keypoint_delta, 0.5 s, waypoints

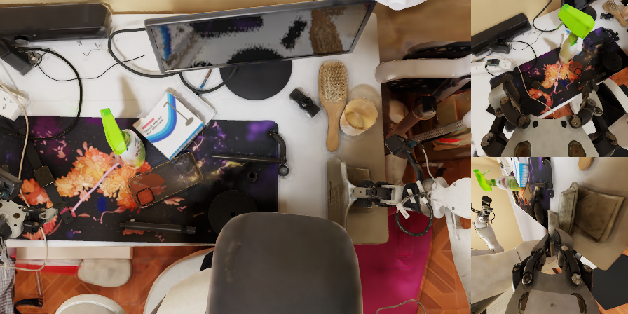R 263 1363 152, -81 57 14, 58 81 1, 8. L -390 1237 150, 40 58 71, 88 -1 -48, 120. Camera 1473, 0 99 17, 100 0 0

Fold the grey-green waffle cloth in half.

R557554502486464503470455502
